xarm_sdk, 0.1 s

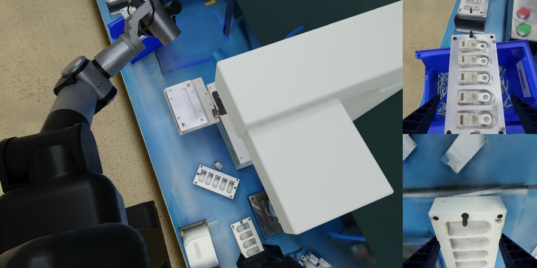R 356 -112 21, -2 20 -98, -100 -7 1, 71. L 217 755 131, -19 68 -71, 96 27 0, 99. Camera 224 18 968, 9 30 -95, 96 -29 0
right.set_servo_cartesian([356.2, -112.0, 21.2, 179.7, 11.5, -85.8])
right.set_gripper_position(580)
left.set_servo_cartesian([217.3, 754.8, 131.2, -179.7, -45.1, 105.4])
left.set_gripper_position(817)

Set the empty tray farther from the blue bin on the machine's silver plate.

right.set_servo_cartesian([357.0, -108.1, 48.5, 180.1, 12.0, -85.4])
right.set_gripper_position(241)
left.set_servo_cartesian([217.5, 752.5, 165.9, -179.8, -45.3, 105.1])
left.set_gripper_position(818)
